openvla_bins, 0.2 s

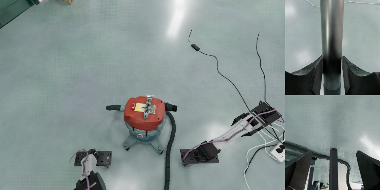R 685 250 1066, -10 58 81, 49 74 -47, 86. L 80 747 505, 59 78 -22, -76 44 -49, 35. Camera 1260, -1 -53 -85

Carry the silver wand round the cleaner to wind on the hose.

128 128 128 128 128 128 255 121 85 146 122 122 119 0
